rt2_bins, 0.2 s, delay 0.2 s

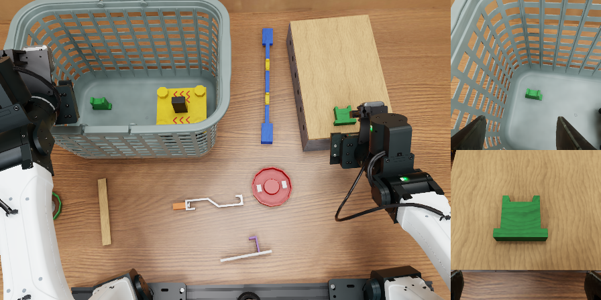R 326 -219 121, 69 4 -72, 6 -100 0, 86. L 366 362 293, 75 17 -64, 13 -99 -10, 49. Camera 21 35 895, 34 3 -94, -2 -100 -4

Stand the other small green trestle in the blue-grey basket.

0 129 128 129 128 128 128 18 95 125 122 132 92 143 122
